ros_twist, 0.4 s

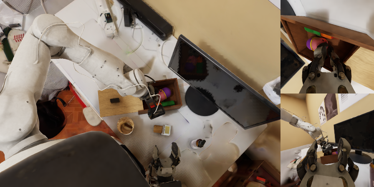R 296 -33 216, 50 66 55, 85 -51 -16, 70. L 408 169 45, 32 -24 -92, -89 27 -38, 0. Camera 200 -2 1041, 17 22 -96, 79 -61 0

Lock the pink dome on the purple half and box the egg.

right_twist: {linear: {x: 0.000, y: 0.000, z: 0.000}, angular: {x: 0.00, y: 0.00, z: 0.00}}
right_gripper: {position: 0.071}
left_twist: {linear: {x: 0.008, y: -0.005, z: -0.009}, angular: {x: 0.00, y: 0.00, z: 0.00}}
left_gripper: {position: 0.000}
